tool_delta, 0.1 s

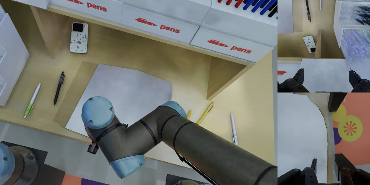R -18 819 161, 0 100 0, -32 0 -95, 37. L -276 443 437, 10 88 47, -98 0 21, 87. Camera 866, 14 91 38, 99 -15 0

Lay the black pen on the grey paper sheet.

R495495499500500504500
